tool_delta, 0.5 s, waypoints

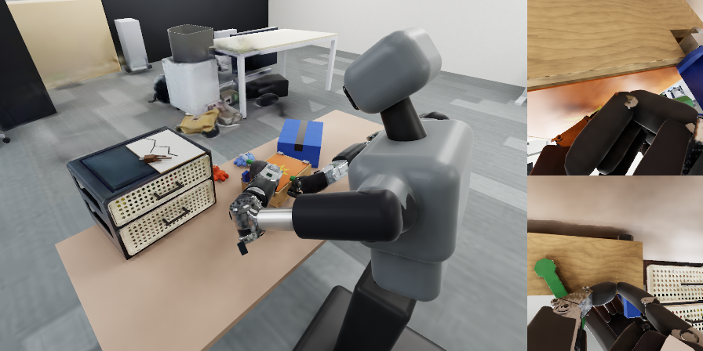R 84 608 736, -80 49 34, -39 0 -92, 1, tips 24 39 154, 9 48 146, -2 34 79, -16 33 80, -26 24 71. L 19 597 844, 11 68 73, -89 -26 38, 0, tips -24 39 155, -10 47 144, 2 34 81, 17 33 81, 27 23 72. Camera 679, 0 59 81, 100 0 0

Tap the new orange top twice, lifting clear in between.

R500500500500500500499t500499500 L500501501500499500500t500500500i500500500m500500500
